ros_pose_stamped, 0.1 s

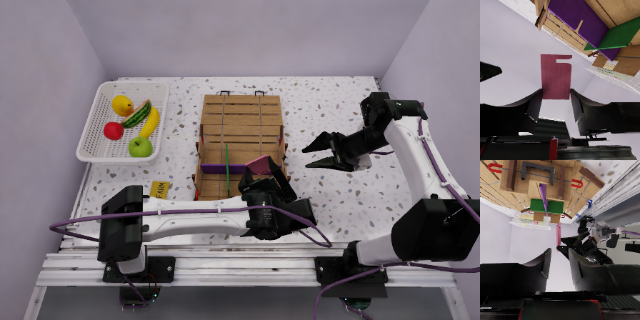R 241 -168 230, 2 66 -75, -99 -9 -11, 39. L 220 -40 217, 87 -5 -48, -21 85 -47, 61. Camera -118 14 850, 50 0 -87, 0 -100 0
right_pose: {position: {x: 0.2411, y: -0.1682, z: 0.2301}, orientation: {x: -0.704, y: 0.617, z: 0.224, w: 0.271}}
right_gripper: {position: 0.0391}
left_pose: {position: {x: 0.2203, y: -0.0396, z: 0.2172}, orientation: {x: -0.219, y: 0.833, z: -0.157, w: 0.483}}
left_gripper: {position: 0.0611}

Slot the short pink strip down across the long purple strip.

right_pose: {position: {x: 0.2395, y: -0.1565, z: 0.2228}, orientation: {x: -0.696, y: 0.622, z: 0.239, w: 0.268}}
right_gripper: {position: 0.0396}
left_pose: {position: {x: 0.2185, y: -0.0532, z: 0.2294}, orientation: {x: -0.165, y: 0.836, z: -0.169, w: 0.495}}
left_gripper: {position: 0.0491}
